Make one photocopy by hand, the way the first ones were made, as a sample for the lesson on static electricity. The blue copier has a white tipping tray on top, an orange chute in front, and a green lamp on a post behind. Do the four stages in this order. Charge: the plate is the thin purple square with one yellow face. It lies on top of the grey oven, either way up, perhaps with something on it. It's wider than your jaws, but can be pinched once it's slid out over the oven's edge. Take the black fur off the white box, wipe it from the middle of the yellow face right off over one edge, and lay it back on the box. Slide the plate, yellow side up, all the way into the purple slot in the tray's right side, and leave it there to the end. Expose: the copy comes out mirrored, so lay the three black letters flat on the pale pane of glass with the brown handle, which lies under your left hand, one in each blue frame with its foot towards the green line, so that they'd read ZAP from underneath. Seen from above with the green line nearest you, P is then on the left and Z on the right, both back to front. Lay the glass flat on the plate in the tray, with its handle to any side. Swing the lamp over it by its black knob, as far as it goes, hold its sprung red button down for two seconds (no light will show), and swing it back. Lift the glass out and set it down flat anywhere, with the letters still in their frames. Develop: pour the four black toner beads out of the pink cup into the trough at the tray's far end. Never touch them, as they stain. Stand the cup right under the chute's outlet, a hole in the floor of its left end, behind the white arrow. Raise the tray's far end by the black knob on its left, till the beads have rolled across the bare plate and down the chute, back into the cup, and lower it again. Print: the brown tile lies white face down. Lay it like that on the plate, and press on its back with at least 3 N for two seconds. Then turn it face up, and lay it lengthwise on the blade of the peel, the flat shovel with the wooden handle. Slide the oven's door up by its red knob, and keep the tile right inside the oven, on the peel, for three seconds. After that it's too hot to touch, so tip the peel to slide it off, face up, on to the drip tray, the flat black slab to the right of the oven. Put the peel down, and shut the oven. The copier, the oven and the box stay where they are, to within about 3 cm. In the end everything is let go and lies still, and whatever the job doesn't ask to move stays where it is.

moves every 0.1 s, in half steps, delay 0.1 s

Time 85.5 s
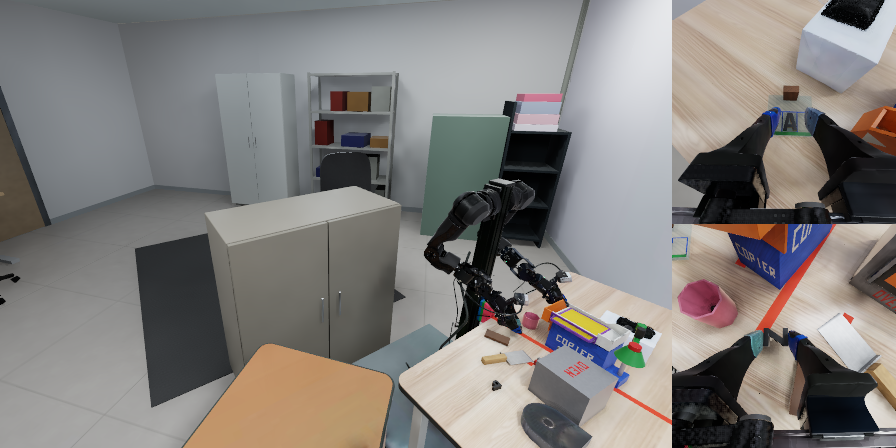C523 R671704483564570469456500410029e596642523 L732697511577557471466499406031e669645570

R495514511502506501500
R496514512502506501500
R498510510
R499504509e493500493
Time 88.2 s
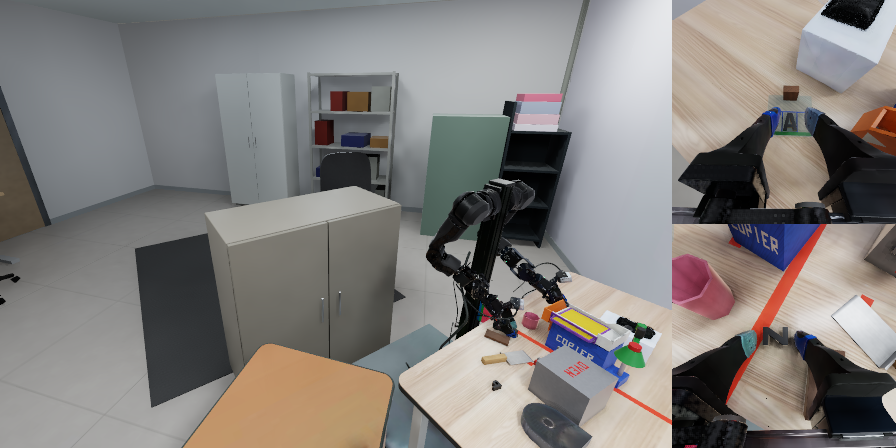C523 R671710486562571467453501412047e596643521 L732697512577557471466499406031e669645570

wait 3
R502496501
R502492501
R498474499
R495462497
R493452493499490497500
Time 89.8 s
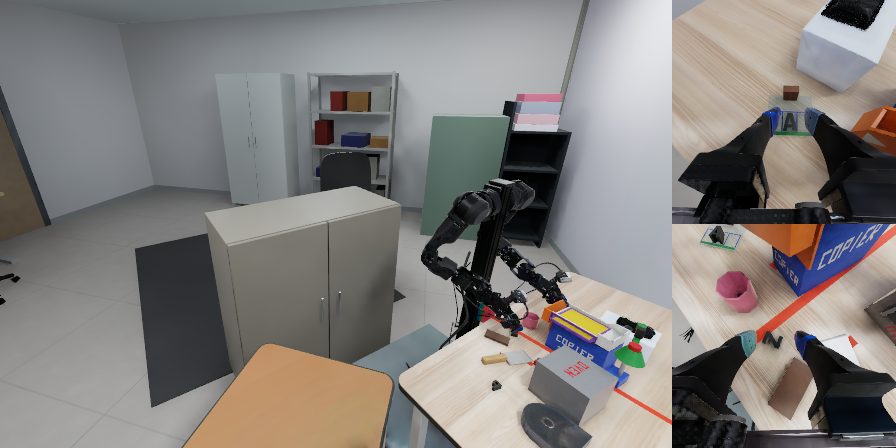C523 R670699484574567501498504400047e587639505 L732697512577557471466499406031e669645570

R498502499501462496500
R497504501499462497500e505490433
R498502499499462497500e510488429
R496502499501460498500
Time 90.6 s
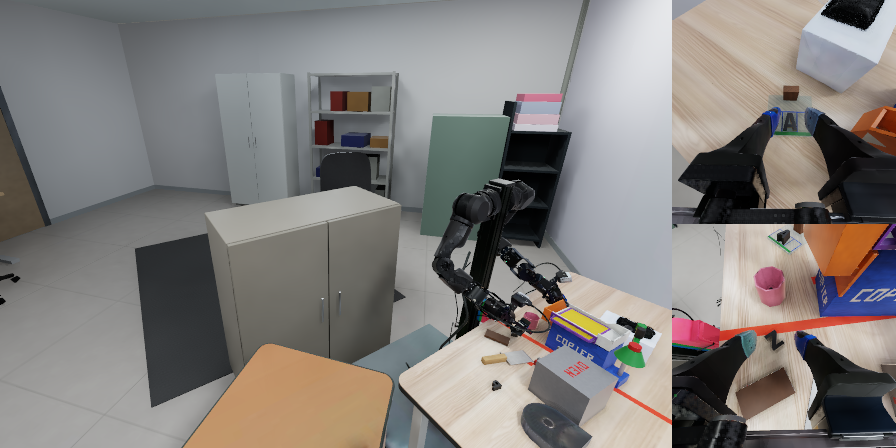C523 R670698486567561543552504414047e594636482 L732697512577557471466499406031e669645570

R493506493499462497500
R493504493499462497500
R493506493498460499500
R496504495501460498500
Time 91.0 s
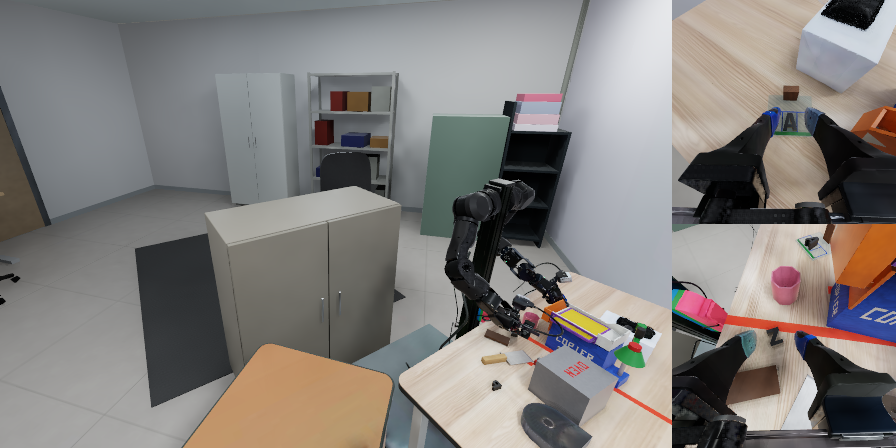C523 R669699485555558560573502432047e603632471 L732697511577557471466499406031e669645570

R496504492499462497500
R497510493498474499500
R500514500499484502500
R501516506500488500500
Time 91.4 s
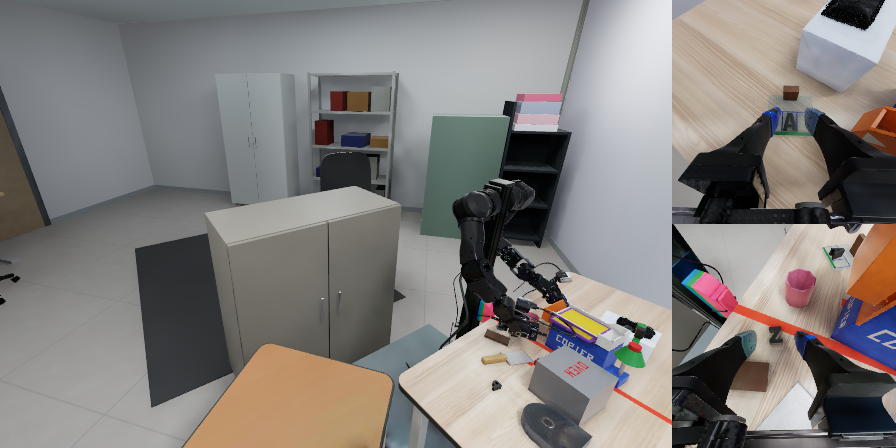C523 R668700485542558570585501448047e614631467 L732697511577557471466499406031e669645570

R502516504500488500500
R502512501500492500500
R503506499
hold
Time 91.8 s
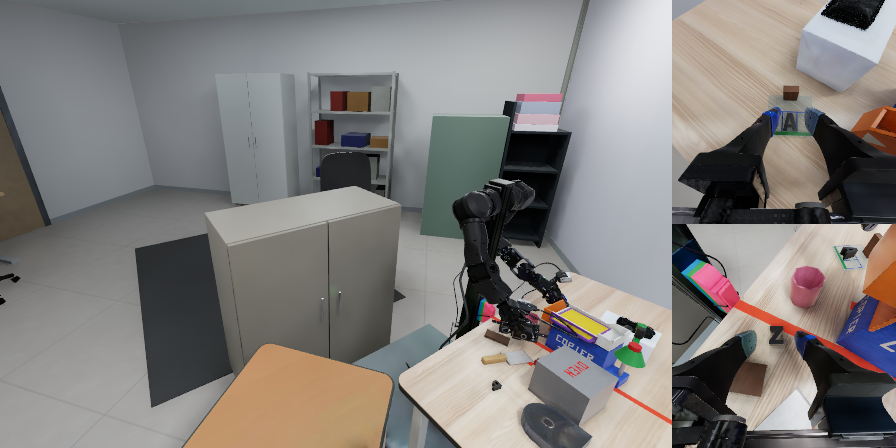C523 R668702485538557572588501453047e619632469 L732697511577557471466499406031e669645570

hold
hold
R502506504500498500505
R503510507500500500505
R505518511
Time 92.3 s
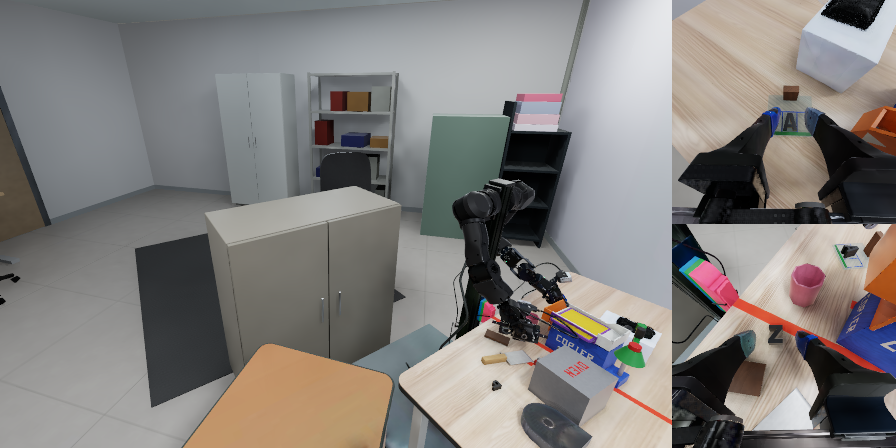C523 R669703485538557572588500453051e620633470 L732697512577557471466499406031e669645570

R502522511
R501520513
R498518510e504516519
R499516509e502516521
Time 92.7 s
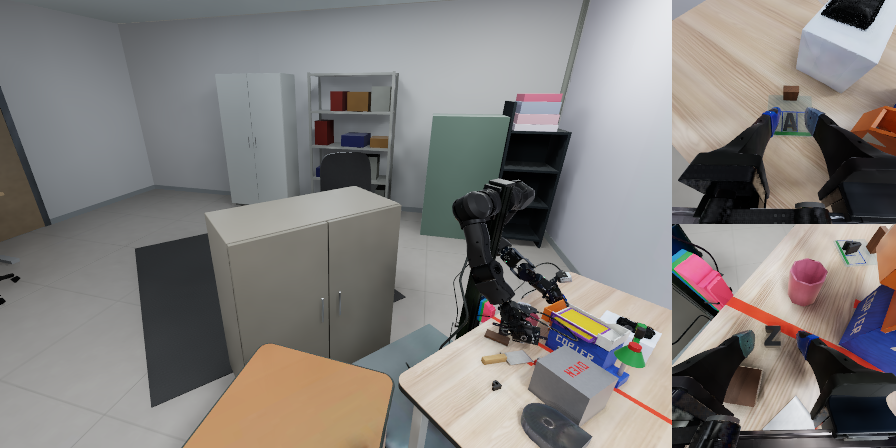C523 R669707487537559572589500455051e624635472 L732697511577557471466499406031e669645570

R508512510
R504512508
R499514509e510508514
R497510505e502506508
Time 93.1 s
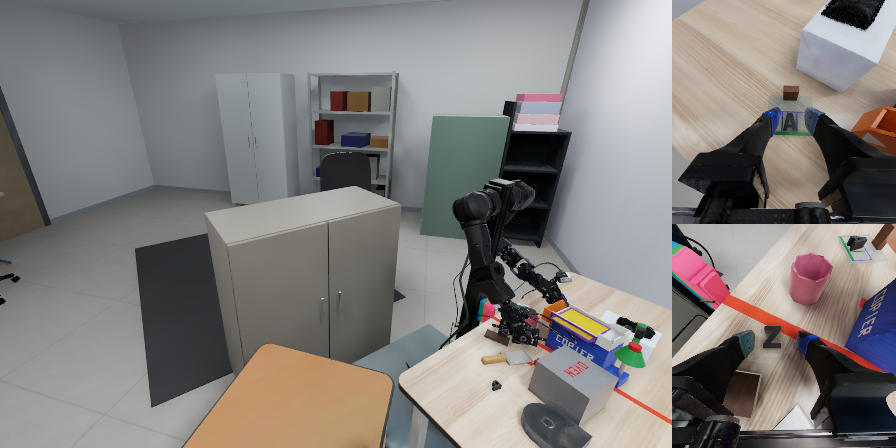C523 R670709488537558572589500454051e627637476 L732697511577557471466499406031e669645570

R501504506e493504503
Re488502499
Re487502498
R499502504e487502498
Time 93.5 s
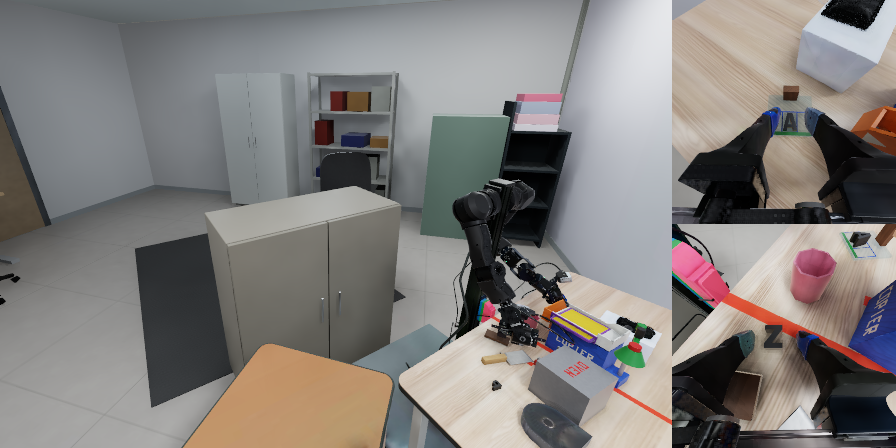C523 R670709488538558572588500453051e628637477 L732697512577557471466499406031e669645570

R499502504e487502498
R499500504e487502498
Re485502497
R499500504e487502498
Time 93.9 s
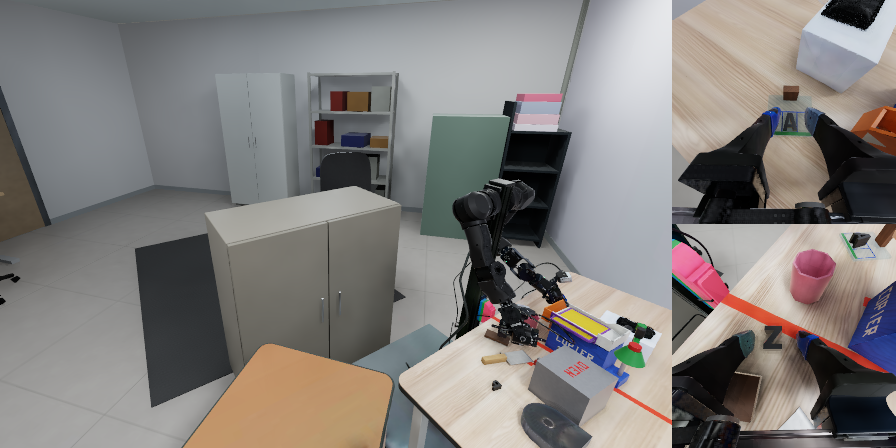C523 R671709489539557573588500453051e628637477 L732697512577557471466499406031e669645570

R496504502e487502498
R496502502e487502498
Re485502497
R501500506e485502497
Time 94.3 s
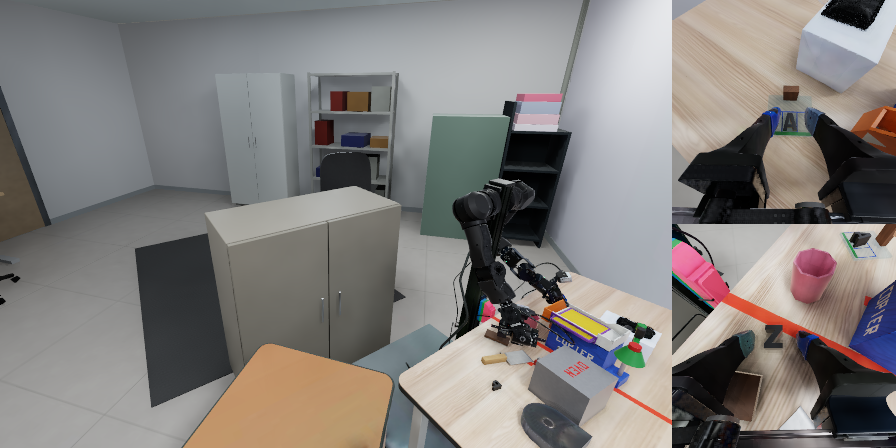C523 R671709489539557573588500453051e629637477 L732697512577557471466499406031e669645570

R496504502e487502498
R496504502e487502498
R498502503499502502494e485502497
R501500503500500500494e482502497
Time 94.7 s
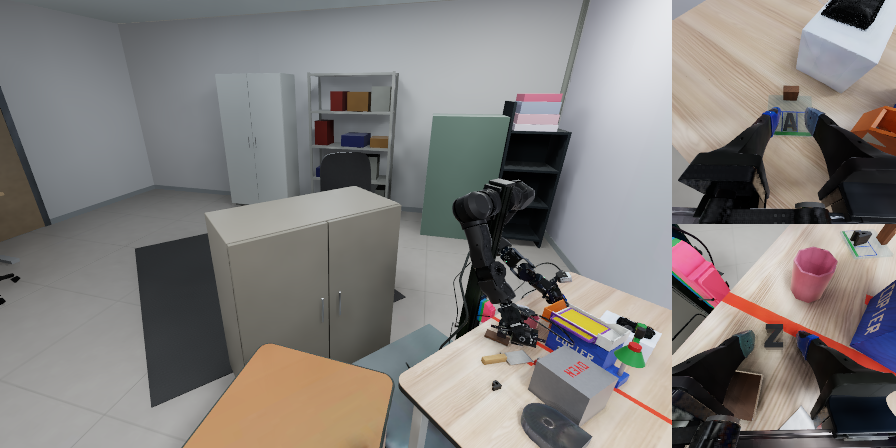C523 R671709488538558572588500453049e628637477 L732697512577557471466499406031e669645570

R498498506501498498488
R499502502500502500488e493502500
R502500504500502500488
R495502504501502503488
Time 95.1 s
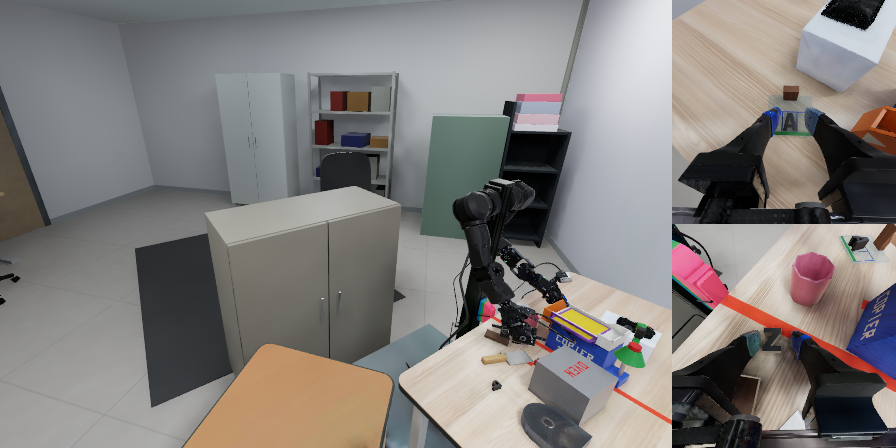C523 R671709489538558572588499453033e627638477 L732697512577557471466499406031e669645570

R497500505502500501488
R499500504503500499488e506500502
R499502502502500501488
R497504501501500503489
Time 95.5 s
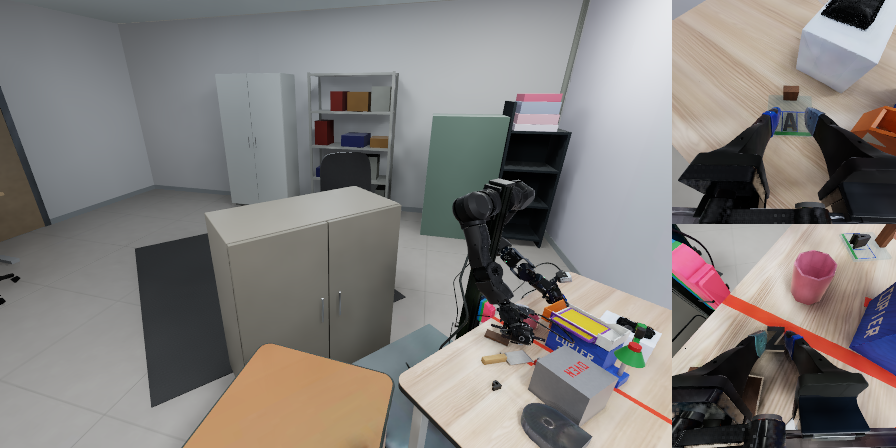C523 R670709489539557573588501453021e627638477 L732697512577557471466499406031e669645570

R498502499500500500489
R498502499500500500494
R500502500499500502494
R500502500499500502494e491500499
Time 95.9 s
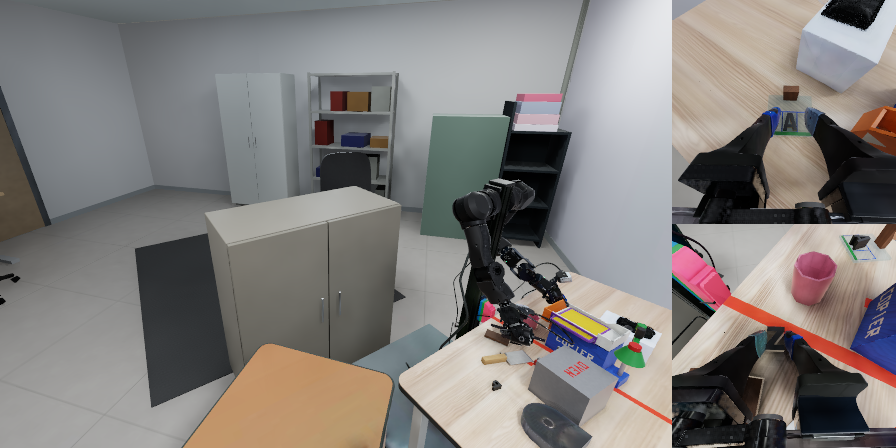C523 R670709489539557573588501453021e627638477 L732697512577557471466499406031e669645570

R500502500497500501504
hold
hold
R498500503
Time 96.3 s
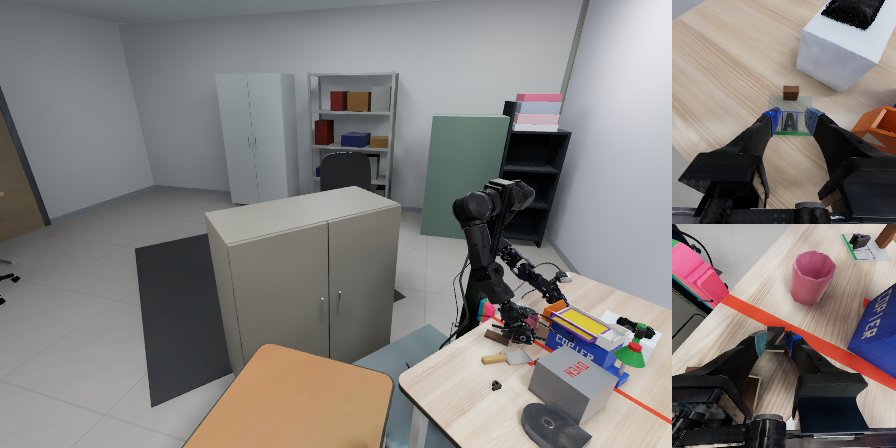C523 R671709489538558572588499453021e627637476 L732697512577557471466499406031e669645570

hold
hold
hold
hold
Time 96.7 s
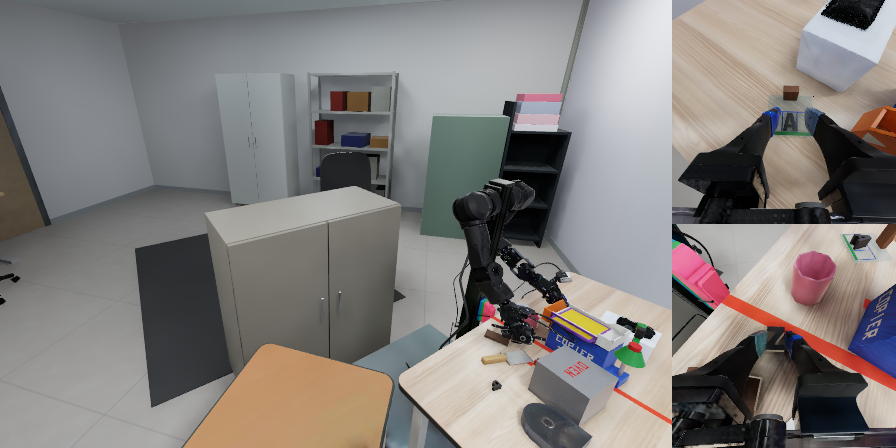C523 R671709489538558572588500453021e626638476 L732697512577557471466499406031e669645570

R499496502 L496496499497504501521
R499492502 L490492498494508501521
R497474493 L481486496487514501511
R495458489 L476482496483520500500
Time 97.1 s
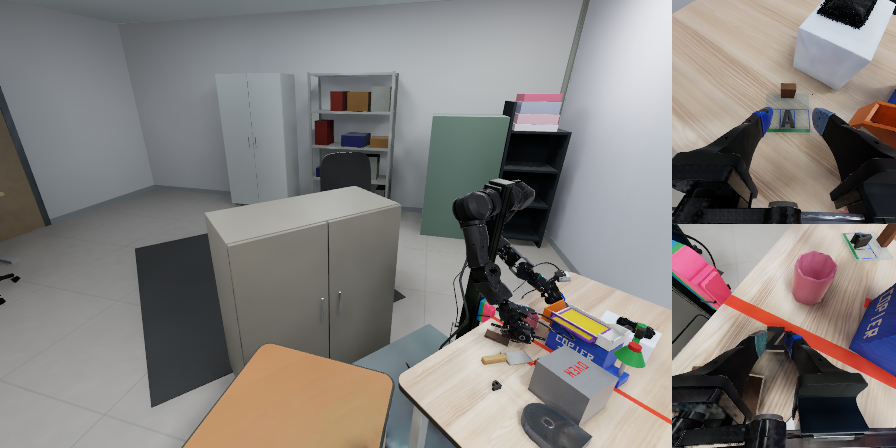C523 R670707489538558572588501453021e621636474 L730696511575556464461494408051e668644573

R484452477500514500500 L471478497480524501500
R473454472498526503500 L466474496477526498500
R461466473497530508500 L465472495476526500500
R468472480498532506500 L463474497477528501500
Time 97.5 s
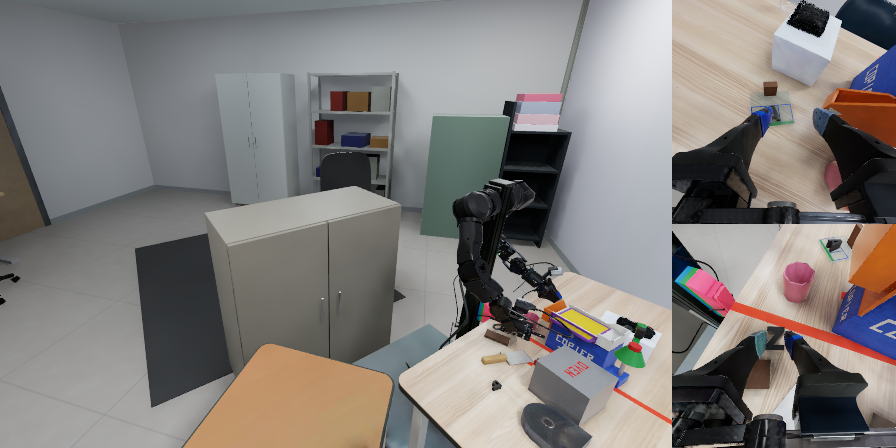C523 R665699481549560563578502437021e606630468 L722691509566549443445479419051e668639581

R471476482499536504500 L465472495476528500500e525474542
R472476481499538504500 L463474497476526500500e525476537
R470476477498538506500 L460474494476530500500
R473476479499536504500 L460476494477528501500
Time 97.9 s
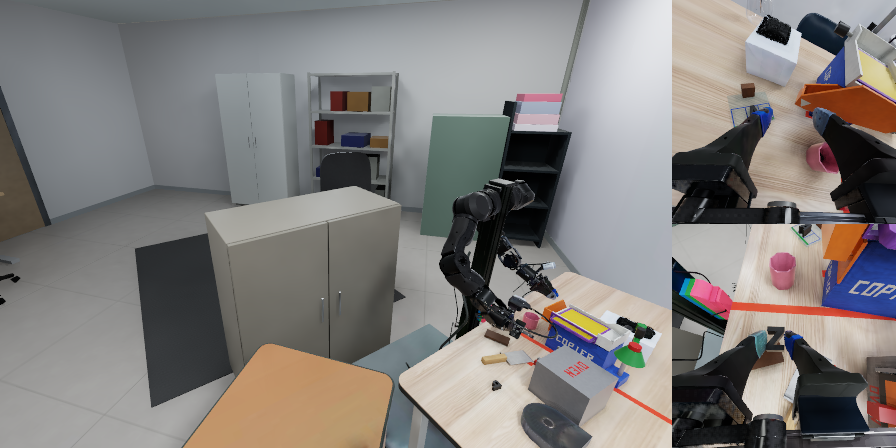C523 R659694477561563547557505418021e592624470 L715684507552536422430465438051e671635588

R473476479499538504500 L461478497477528501500
R470478477498538506500 L457478495476528503500
R469476478498538506500 L461480497479528502500
R472476478498538506500 L461480497477528501500
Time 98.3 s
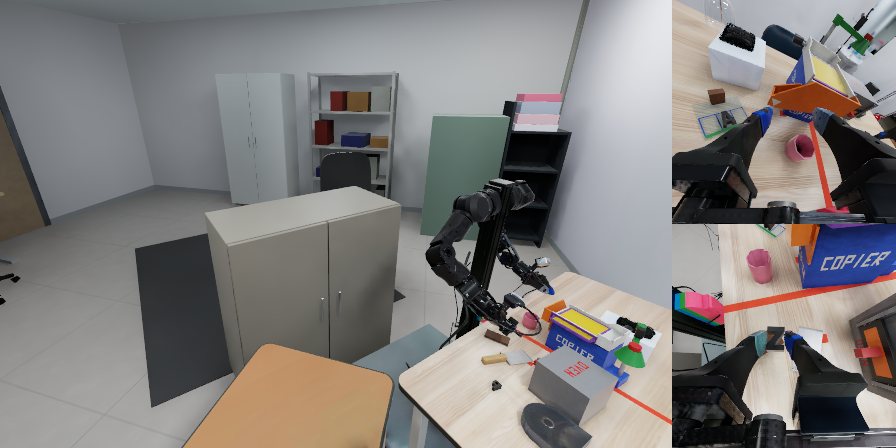C523 R653690471569567527531506405021e582617472 L707679505535521408421455460051e675632591

R470478479499538504500 L460480499477528501500
R470478477499538504500 L459480496477530501500
R469478478500538507500 L461476493476528500500
R470476477500538507500 L464476492476528500500
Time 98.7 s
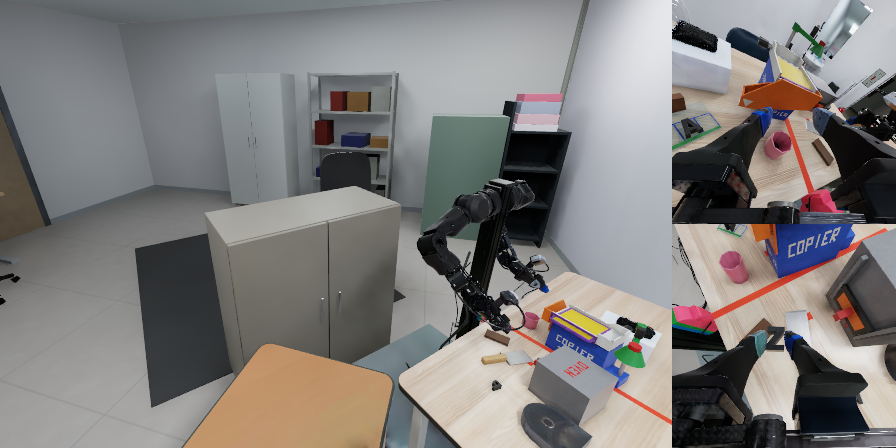C523 R647685466571570506503506400021e576608475 L698674505515504401415449485051e679632591

R470478479498536506500 L461476493477530501500
R470478477497538508500 L463476494477528498500
R470478479500538507500 L463476494476528500500e553510483
R472478481501538506500 L463476494476528500500e558510479
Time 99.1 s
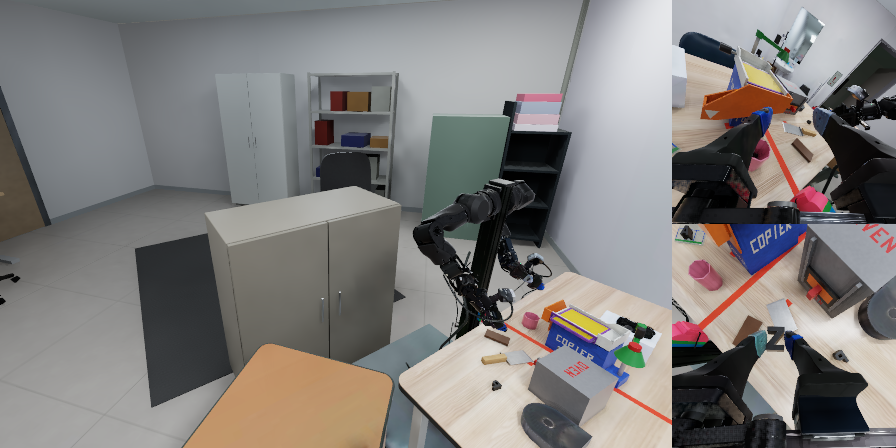C523 R641681460566573485474504403021e573601476 L690668504495486401416447512051e685634589

R477478484504536505500 L462476495476530500500
R484476489508536503500 L459476493476530500500
R496476499516532499500 L463476479480524501500
R509478508522530496500 L468474466483518500500e533516467
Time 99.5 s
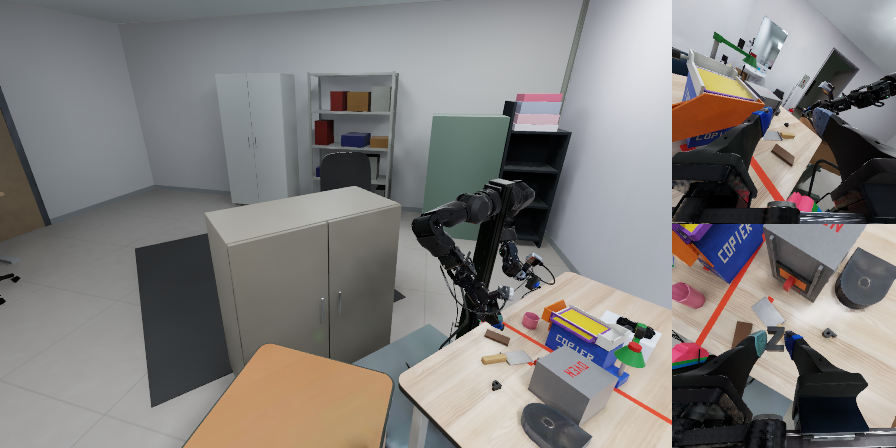C523 R637676458559576474450509414021e572595476 L682663502476470408420452536051e692637584

R525480517527524492500 L481482475490510500500e534508475
R537480521529516486500 L493494493
R542480524531514483500 L503500499
R542480527531512483500
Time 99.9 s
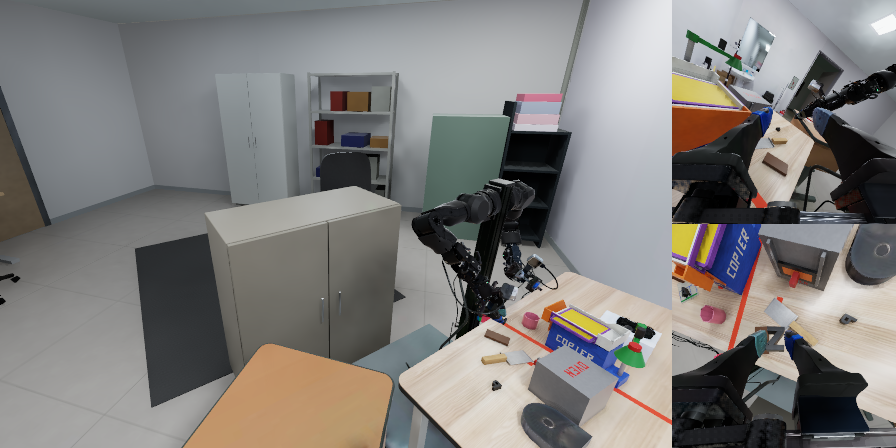C523 R642673462560578481438531428021e571596477 L679661499473466410423452542051e696638581

R546482529531512483500 Le527494492
R542484531537514485500 Le531494490
R536484532545520485500e473616605
R534480528549526483500e486624619
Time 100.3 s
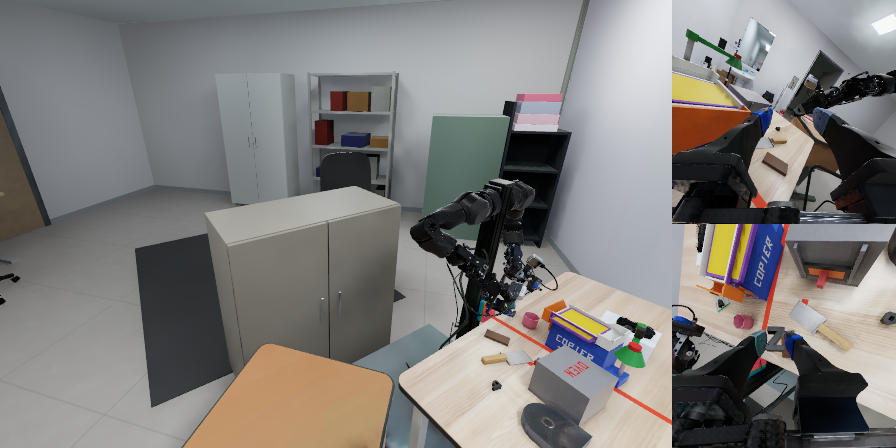C523 R652671469568573495441550437021e571606483 L679661499472466410423452542051e699638580

R532480524546528483500
R536482522537522485500 L504498501
R539482527535514485500e537576562 Le521496490
R545478524533516481500e544570560 Le524496490
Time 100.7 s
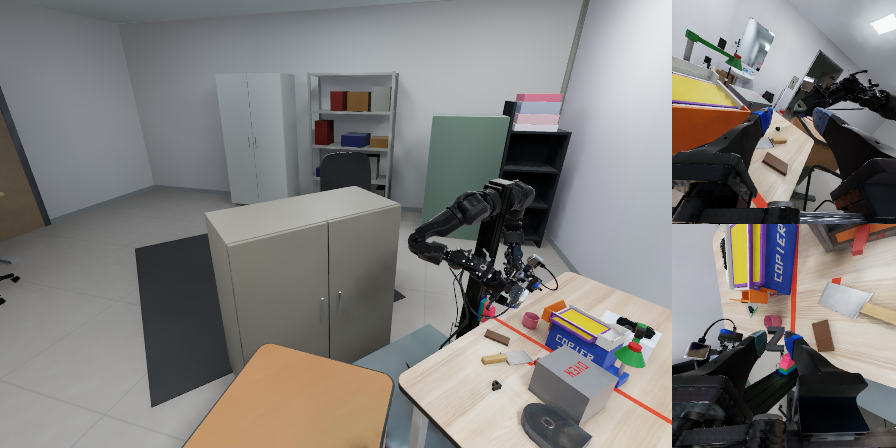C523 R659667476575566507440572465021e573624499 L679661499473466410422452541051e700637580

R543480522533516481500
R542482524533514484500
R542484524535514485500
R543484525536514483500e555540550
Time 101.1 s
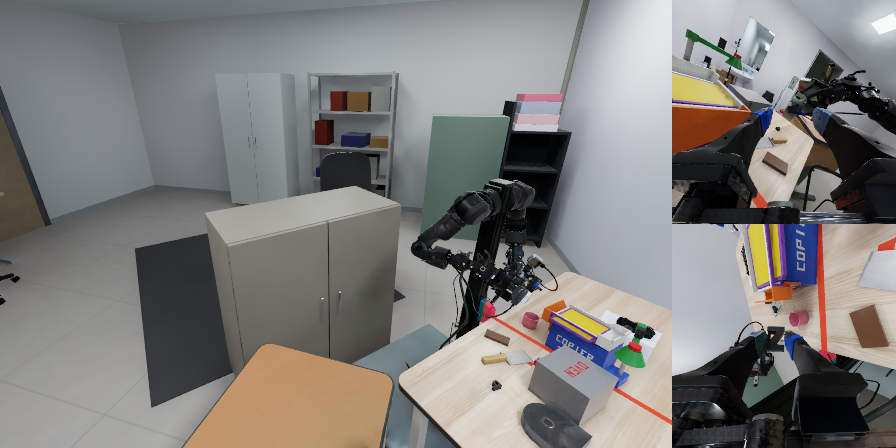C523 R667664481583554513447584489021e581635509 L679661499472466410423453542051e702637579

R540484523532514486500
R532486517525512488500
R526490515521508490500 Le513498492
R518494510513506495500e538514533 Le516498491
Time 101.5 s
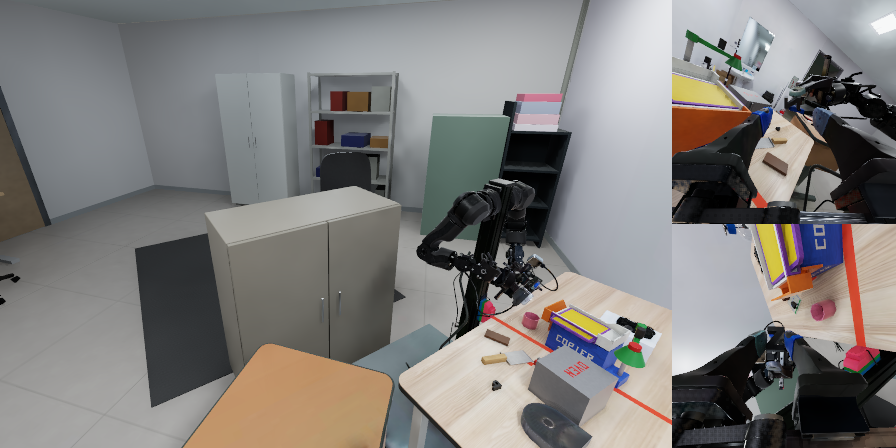C523 R673661485588544515454588510021e589640517 L679661499473466410422453541051e702637578

R514496507511504495500e538512533
R514492505512506494500
R514494507512506494500
R513496506511506495500e533506526
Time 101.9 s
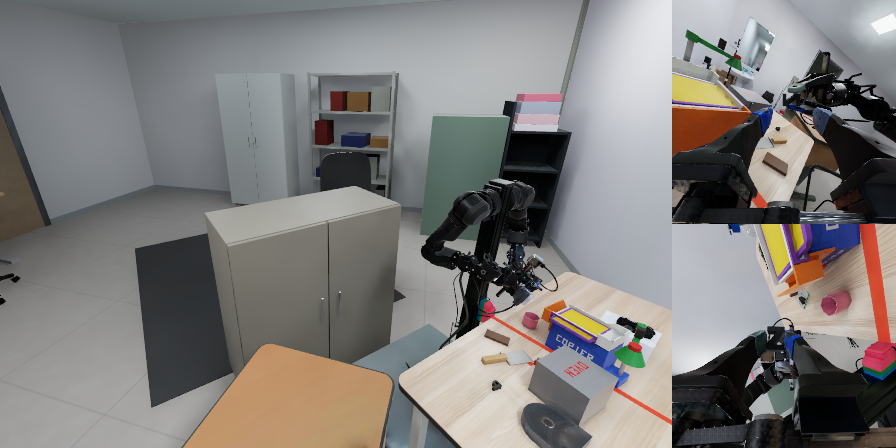C523 R676660487590540516458589517021e595642522 L679661499472466410423453542051e704636578

R513496509511504495500e540506530
R513496506512504496500
R508498506509504497500
R505500503
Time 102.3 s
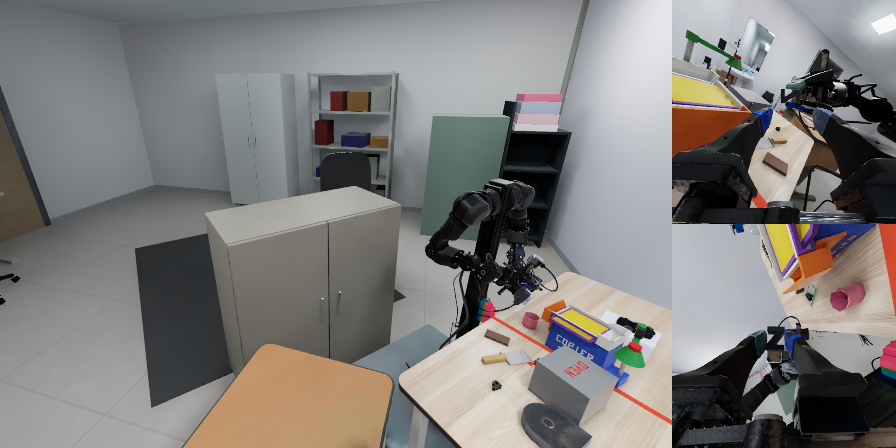C523 R678659489592536516461589524021e600642526 L679661499472466410422453542051e704636578

hold
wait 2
L499500494
L498498489
L496494481497500501500
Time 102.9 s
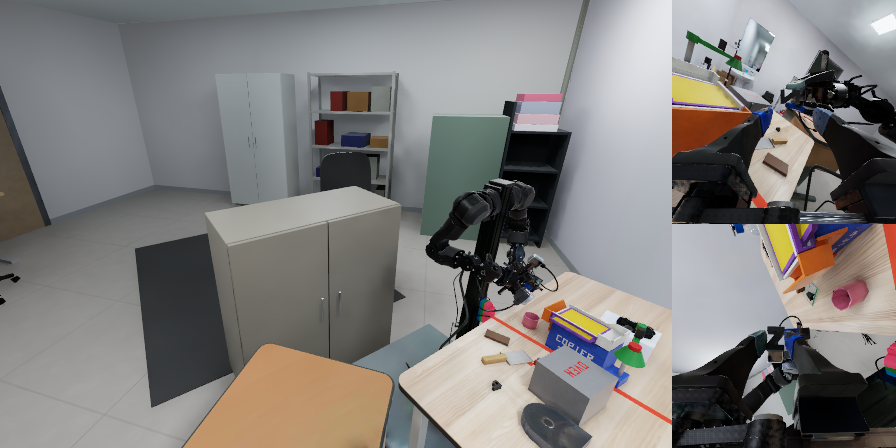C523 R678659489592536516461589525021e600642526 L679660498472466410422453542051e704637577

L495492475496502502500
L496494481
L496496485
L493496485
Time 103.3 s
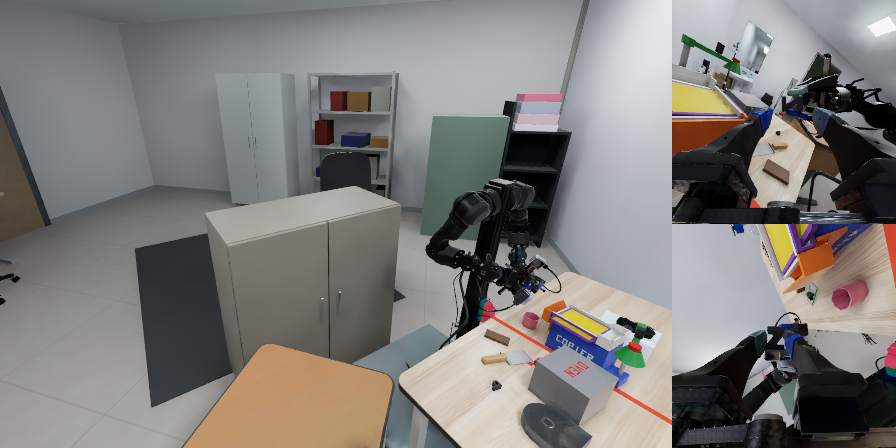C523 R678659489592536516461589525021e600642526 L679659495472465411423453543051e704638575

L493494483e507504486
L496494488e509502487
L494494491
L495496489
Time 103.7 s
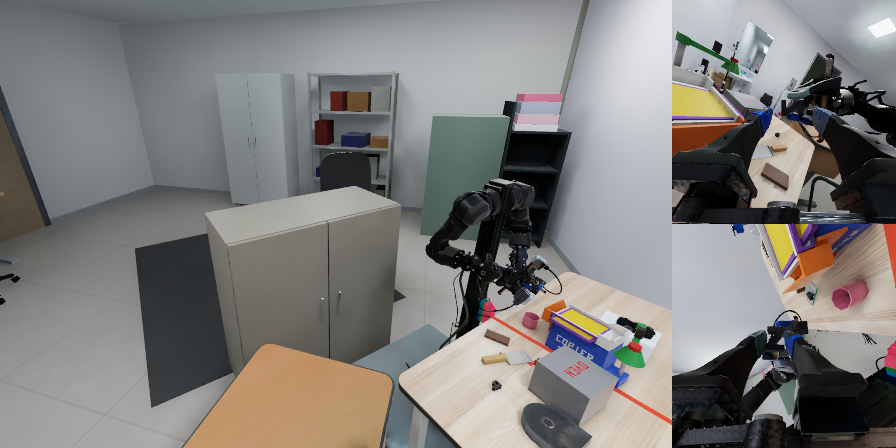C523 R678659489592536516461589525021e600642526 L678658492472464411423453543051e705638574

L493496485
L495496487
L496496492
L498498496
